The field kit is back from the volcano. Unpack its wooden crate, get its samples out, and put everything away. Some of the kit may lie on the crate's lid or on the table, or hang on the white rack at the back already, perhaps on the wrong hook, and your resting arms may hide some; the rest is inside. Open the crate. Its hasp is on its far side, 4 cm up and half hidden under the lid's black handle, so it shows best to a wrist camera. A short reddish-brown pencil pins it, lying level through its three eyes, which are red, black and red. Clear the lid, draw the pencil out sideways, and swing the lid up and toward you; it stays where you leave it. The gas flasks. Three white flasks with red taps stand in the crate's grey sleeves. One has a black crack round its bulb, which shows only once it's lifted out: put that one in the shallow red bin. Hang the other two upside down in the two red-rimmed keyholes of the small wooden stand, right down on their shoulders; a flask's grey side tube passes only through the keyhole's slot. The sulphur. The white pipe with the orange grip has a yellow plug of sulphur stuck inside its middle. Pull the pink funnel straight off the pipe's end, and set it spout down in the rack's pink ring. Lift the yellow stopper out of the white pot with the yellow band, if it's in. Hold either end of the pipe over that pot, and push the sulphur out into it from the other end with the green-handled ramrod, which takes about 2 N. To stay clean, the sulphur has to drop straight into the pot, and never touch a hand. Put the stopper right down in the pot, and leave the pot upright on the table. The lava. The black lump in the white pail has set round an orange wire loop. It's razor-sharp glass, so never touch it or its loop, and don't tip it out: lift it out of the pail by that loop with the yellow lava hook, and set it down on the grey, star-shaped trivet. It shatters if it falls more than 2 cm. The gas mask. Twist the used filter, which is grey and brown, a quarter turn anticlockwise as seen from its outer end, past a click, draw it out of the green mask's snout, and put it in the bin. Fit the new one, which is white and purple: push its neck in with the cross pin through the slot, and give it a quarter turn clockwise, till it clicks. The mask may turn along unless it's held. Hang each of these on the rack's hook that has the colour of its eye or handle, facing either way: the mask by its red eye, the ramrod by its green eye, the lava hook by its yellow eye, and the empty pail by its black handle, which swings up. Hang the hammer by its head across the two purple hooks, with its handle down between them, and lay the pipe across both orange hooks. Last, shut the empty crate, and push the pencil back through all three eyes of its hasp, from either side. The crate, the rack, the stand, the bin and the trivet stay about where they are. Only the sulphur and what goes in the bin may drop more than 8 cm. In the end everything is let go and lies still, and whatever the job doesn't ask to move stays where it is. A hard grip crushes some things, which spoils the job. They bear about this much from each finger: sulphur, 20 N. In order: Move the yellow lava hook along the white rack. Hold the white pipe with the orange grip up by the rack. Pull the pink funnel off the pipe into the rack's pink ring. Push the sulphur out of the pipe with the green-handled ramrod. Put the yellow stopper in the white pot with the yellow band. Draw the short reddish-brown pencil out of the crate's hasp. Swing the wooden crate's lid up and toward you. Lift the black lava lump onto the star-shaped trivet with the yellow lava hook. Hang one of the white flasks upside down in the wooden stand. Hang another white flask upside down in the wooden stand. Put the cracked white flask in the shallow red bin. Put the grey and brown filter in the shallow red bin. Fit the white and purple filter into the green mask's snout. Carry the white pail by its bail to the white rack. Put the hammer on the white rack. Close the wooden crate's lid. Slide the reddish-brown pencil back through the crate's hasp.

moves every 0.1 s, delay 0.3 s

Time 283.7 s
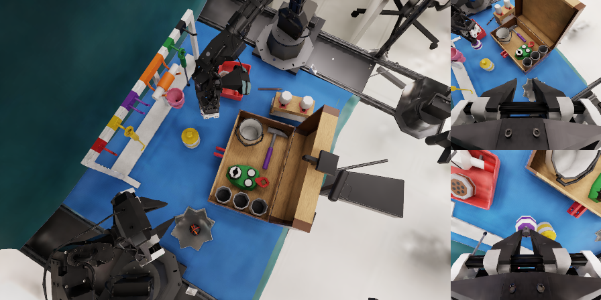C575 R488699341495600493518494402015 L472655257561570536551500414031

R515499472481497511490
R514498473481497511490
R512496475481499511490
R512494476482500512490
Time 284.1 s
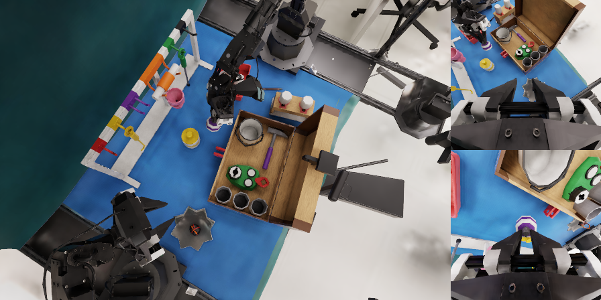C575 R495699328480592467526472407015 L472655257561570536551500414031

R510490477482501512490
R508488477481501512490
R506486480482502512490
R504484482482502513490
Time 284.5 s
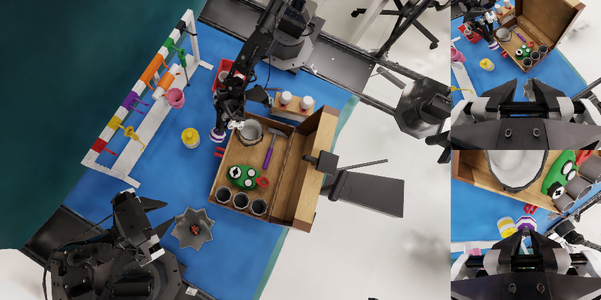C575 R498696320470580448532457415015 L472655257561570536551500414031

R503482483482503513490
R502480484482504513490
R501480486483505513490
R500481488484506513490
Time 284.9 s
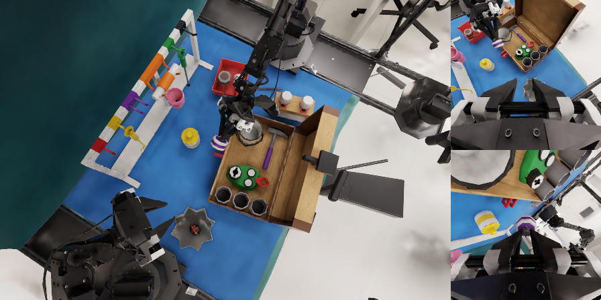C575 R500690312458560432539444427015 L472655257561570536551500414031

R499484489485507513490
R498483490485508513490
R498483492486508514490
R498481492486509514490
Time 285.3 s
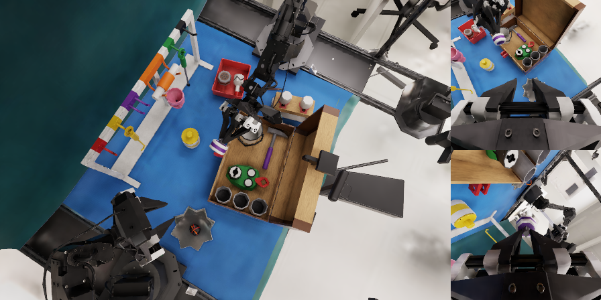C575 R500679305447534423546435439015 L472655257561570536551500414031

R498481493486510515490 L510495519503500495516
R499479492486510515490 L520491539507499489515
R501480493486511515490 L527487551510499485523
R502482493487511515490 L529485553511500484516
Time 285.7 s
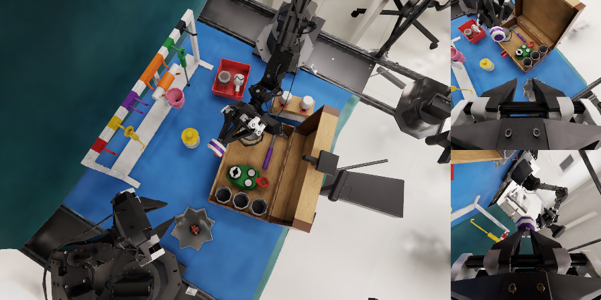C575 R500669302434507425552432449015 L472655258562570537551500414035

R504484494487512515490 L529483554511500484513
R506487495488512515490 L529482554511499484505
R509491496488513515490 L530489543509499488500
R511493497488514515490 L532497532506500492500
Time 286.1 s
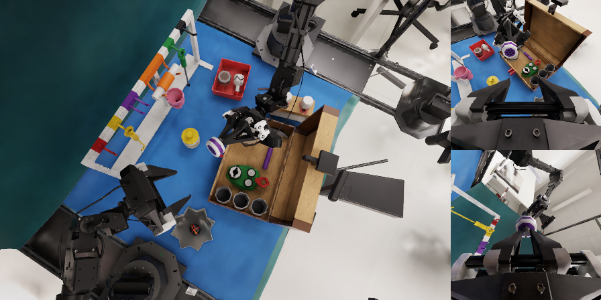C575 R500661300426482435557432453015 L480653275572555543552499415062

R509498498493509510490 L523498516503501496500
R506500498497504505490 L512495506502501498500
R502502499 L504493501
R502503499 L502492500
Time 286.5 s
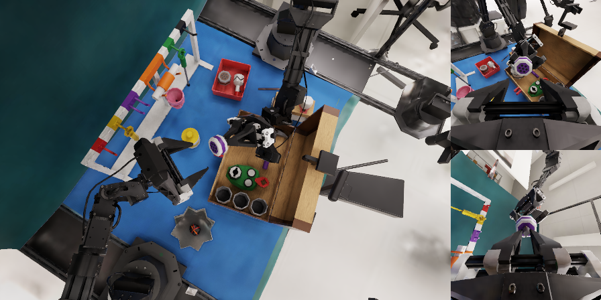C575 R501658299422463450560435454015 L488652289577542548553500415065

R502503499 L501492500
R502503499 L501492500
R501502499 L501494499
R502501499 L501496499
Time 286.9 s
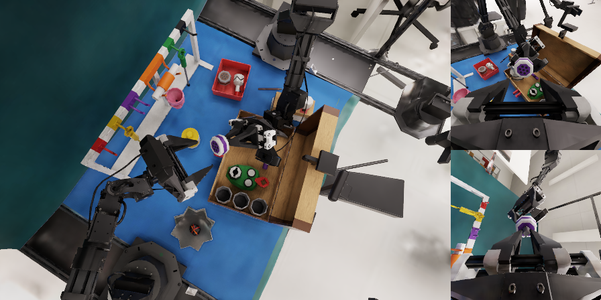C575 R502657299421459454561435454015 L491652291577541548553499415065

R502500499 L501496499
L501497499
L501498498
hold
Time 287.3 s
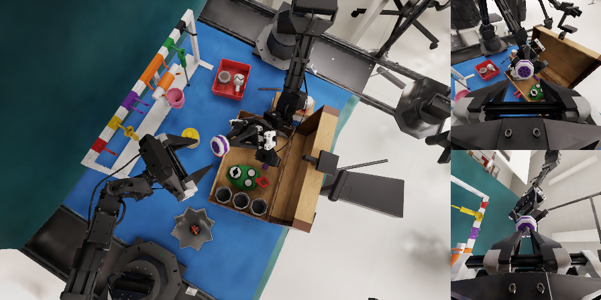C575 R503658298422458454561436454015 L491651291578541548553499415065

hold
hold
hold
L507504504
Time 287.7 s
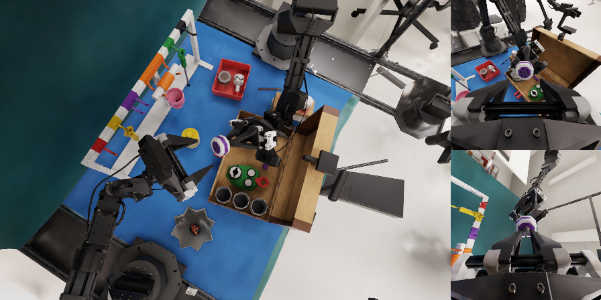C575 R503658298422458454562436454015 L491650291578540549553500415065

L513508508
L517510511
L515509511
L512507510501500500500
L507504507
L505505506
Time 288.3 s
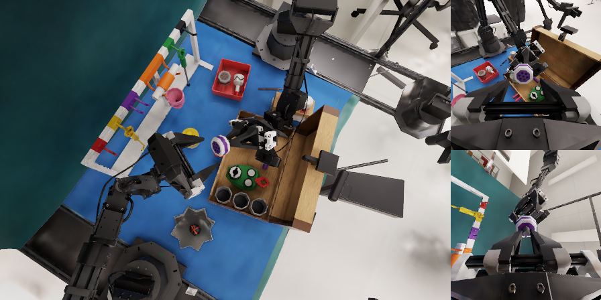C575 R503658298422458454562436454015 L495652293578540548552500415065

L506504505
L507504505
L507504506
L507505506
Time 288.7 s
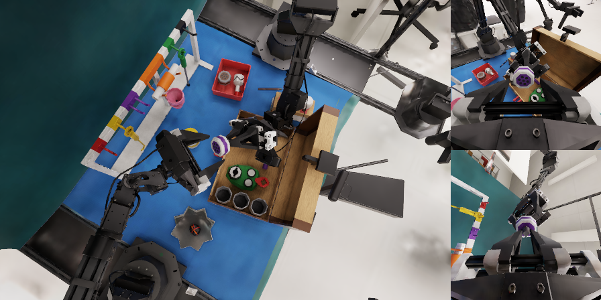C575 R503658298422458454562436454015 L498654295578540548552501415065

L506504505
L504503503
L501502503
L500502502
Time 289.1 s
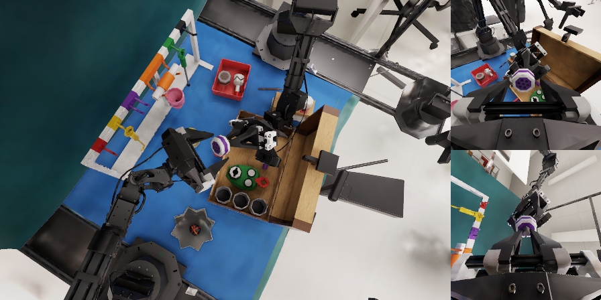C575 R503658298422458454562436454015 L501655296578540548552501415065

L500501502
L500501502
L500501502
hold
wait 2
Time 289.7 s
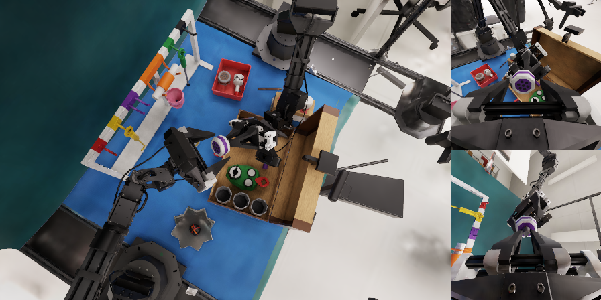C575 R503658298422458454562436454015 L501655297578540548552501415065

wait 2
L499501500500501500466
L499500500500500500466
L499500500500500500480
L500500500500500500487
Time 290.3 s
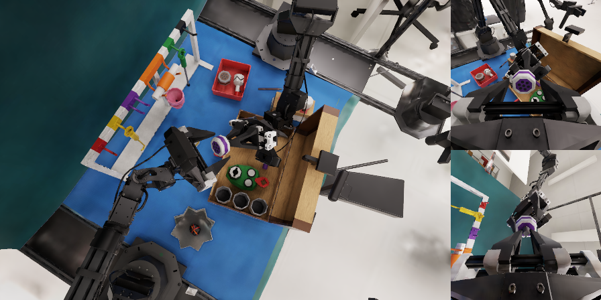C575 R503658298422458454562436454015 L501655297578540548552501415058

L499500500500500500487
L499500500500500500487
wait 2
R499499501500500500519
R500500500500500500519
R500500500500500500515
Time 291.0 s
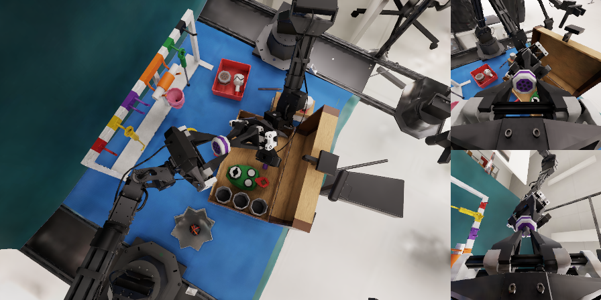C575 R503658298422458453562436454015 L501655297578540548552501415045

hold
hold
hold
hold
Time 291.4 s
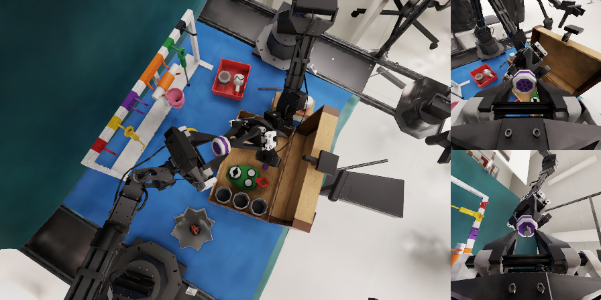C575 R503658298422458454562436454034 L502655297578540548552501414045

R509505506
R520511511
R528515515
R531516515
R520512511
R509507506
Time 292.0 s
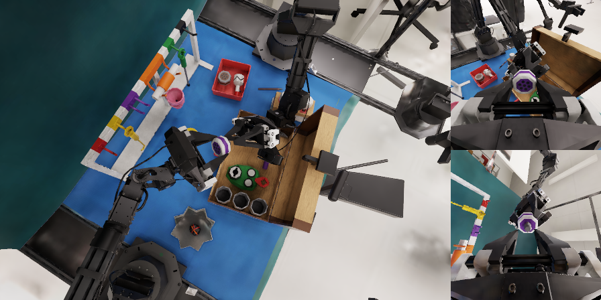C575 R506659301422458454561436453034 L502655297578540548551501414045

R502505503
R500504502
R499504502
R500504501
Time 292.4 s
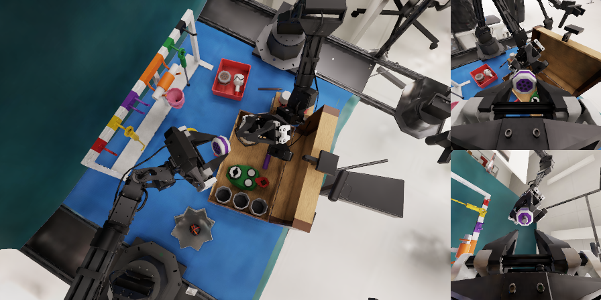C575 R513662304422457454562436454034 L502655297578540548552501414045

R499503500
R500502500
hold
hold
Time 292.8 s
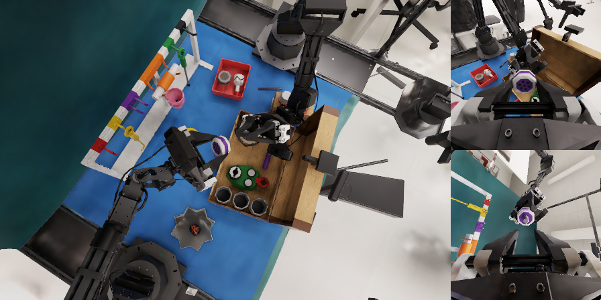C575 R513662304422458454562436454034 L501655297578540548552501414045

hold
R486490509497505496500
R473479518493511491500
R465469527489514487500
R463465530487515486500
R468468530486513485500
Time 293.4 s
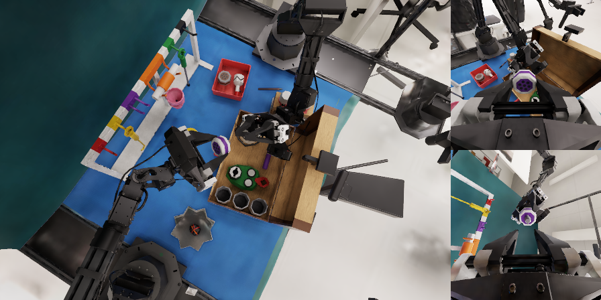C575 R511662306420460456558434453034 L501655297578540548552501414045

R471470531485512485500
R476473530484510485500
R478476530483509485500
R481479529482508484500
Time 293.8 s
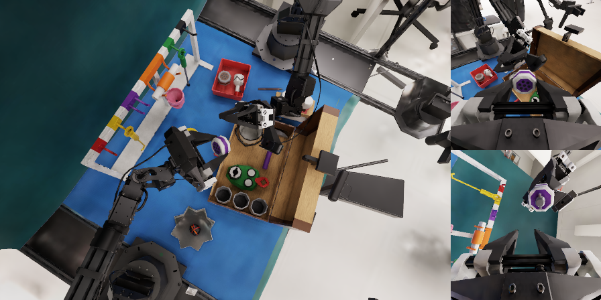C575 R499654316408471475538420454034 L501655297578540548552501414045

R484481527482507484500
R488483525481505485500
R490485524480504486500
R493487522480504486500
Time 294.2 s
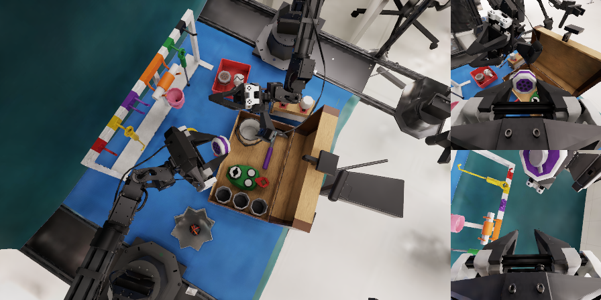C575 R492648326401486490516408466034 L501655297578540548552501414045

R495488520480504486500
R498490518479503486500
R500492516479502486500
R502493513479501487500
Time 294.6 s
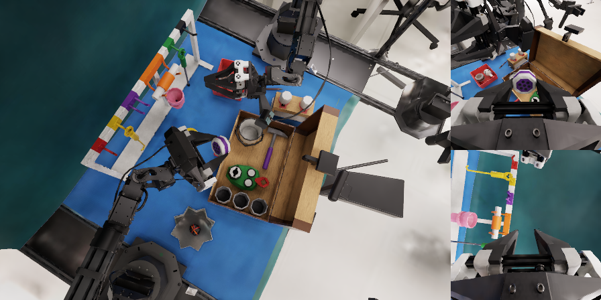C575 R489646335400504497497401485034 L501655297578540548552501414045

R503494512479501487500
R505496510479501487500
R506496509479502487500
R508498507479501487500
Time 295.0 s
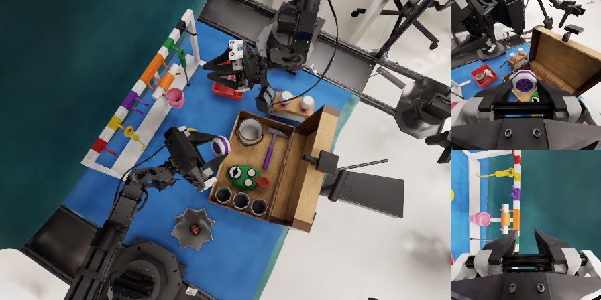C575 R490645341402519498481402505034 L501655297578540548552501414045

R510498505479501487500
R511500504479501488500
R512502503480501487500
R514504502481501487500
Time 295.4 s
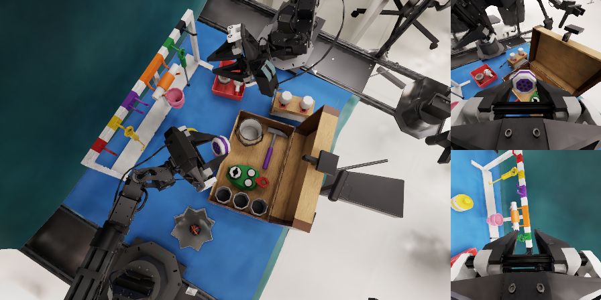C575 R493645345407535493464412531034 L501655297578540548552501414045

R516504501481500487500
R517505500481501487500
R519506498481501487500
R520506497482501486500
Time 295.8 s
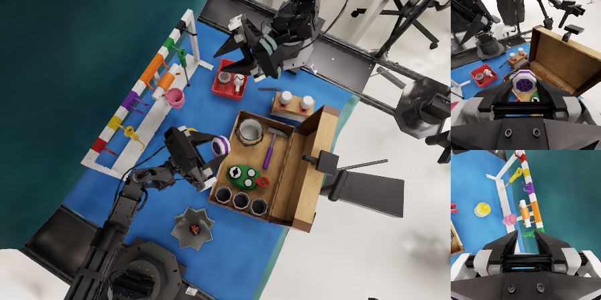C575 R497646347412546486453426549034 L501655297578540548552501414045

R522507495482500486500
R523507494482500486500
R524508494483501485500
R525509494484501485500
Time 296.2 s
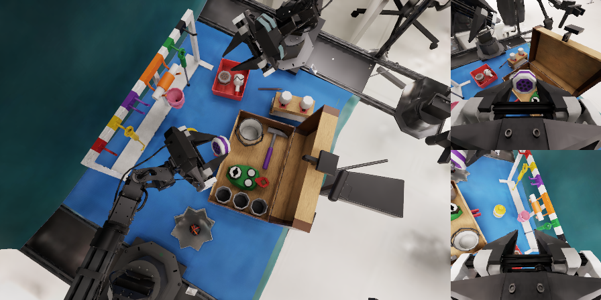C575 R504649349422558477444451567034 L501655297578540548552501414045

R526509494484502484500
R527510494485502484500
R527511494486502484500
R518507494491500490500
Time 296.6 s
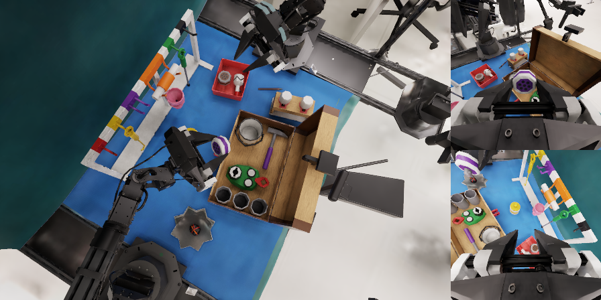C575 R511652350431565468440474576034 L501655297578540548552501414045

R509503494496499495500
R503500494
R501499494
R500498494
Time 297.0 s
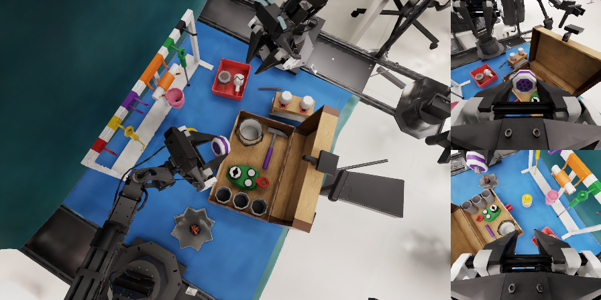C575 R520656350442571460442498581034 L501655297578540548552501414045

R500498494
R500498495
R500498496
R500497497
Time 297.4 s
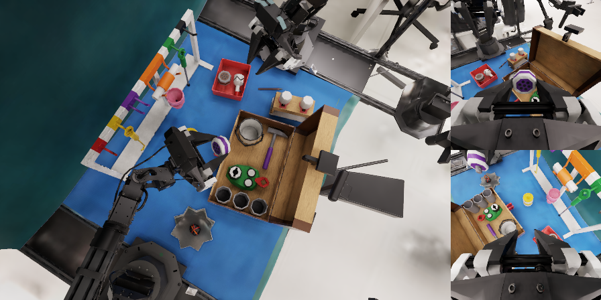C575 R520656349443572459441500581034 L501655297578540548552501414045

R500498498
R500498499
hold
hold
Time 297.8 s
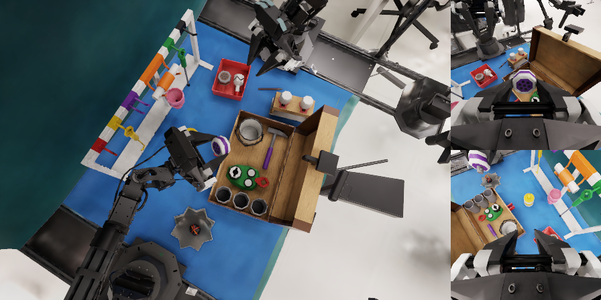C575 R520656349444572459441500581034 L501655297578540548552501414045

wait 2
L501491505506495498490
L500482510513490497490
L498477511516487498490
L498476510516486498490
L493480512514483500490
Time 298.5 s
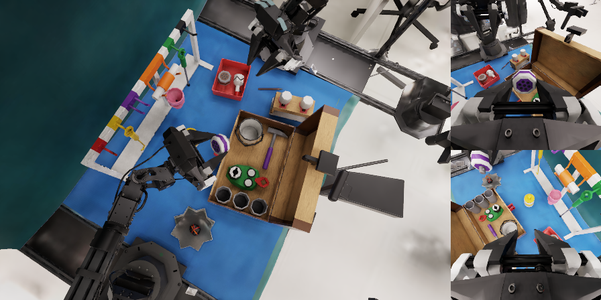C575 R520656348443571459441500580034 L501655298577538550553503415045

L489483512511482501490
L485488512508481502490
L483491513507480504490
L481500512503480506490
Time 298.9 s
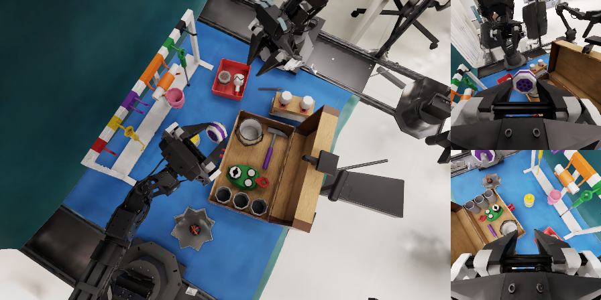C575 R520656348443571459441500580034 L498646304564524573570520431045

L481505510499480508490
L481510508496482510490
L484514507492483510490
L488518506489485510490
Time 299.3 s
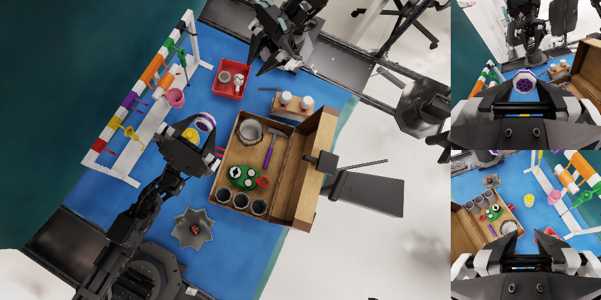C575 R520656348443571459441500580034 L491644309542522588583530453045

L491520504487487511490
L495522501486490511490
L498523499485492511490
L503524497483495511490
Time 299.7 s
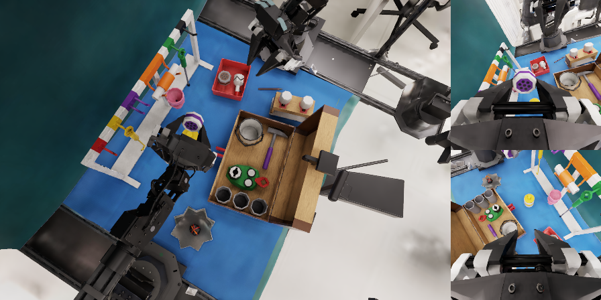C575 R520656348443571459441500580034 L484649311521534592586538467045

L506524496483496511490
L509524494482498510490
L512524492482500510490
L514523491481502510490
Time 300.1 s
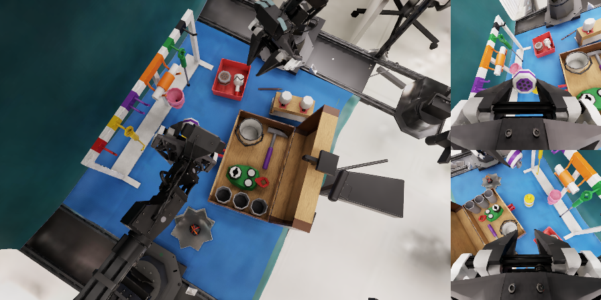C575 R520656348443571459441500580034 L481660310502556583583545468045

L516523490481503509490
L519522489481504508490
L521521489481505507490
L523519488481506506490
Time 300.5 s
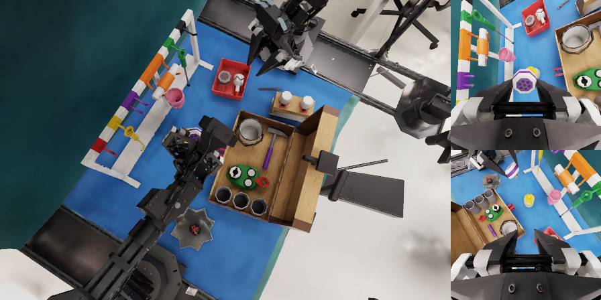C575 R520656348443571459441500580034 L483671307493575566578546457045

L524519487481507505490
L525518487481508504490
L526518487482509503490
L528517487482510502490
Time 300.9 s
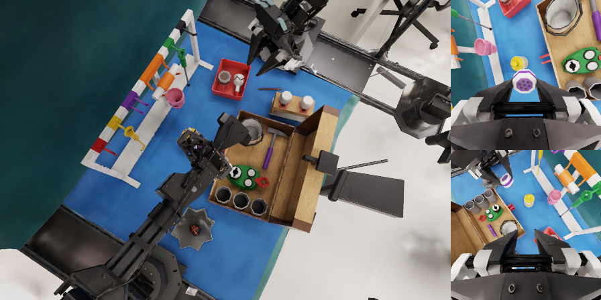C575 R520656348443571459441500580034 L489680302489589545571538441045

L528516487482511502490
L530515487482511501490
L530515488482511500490
L530515488482511498490
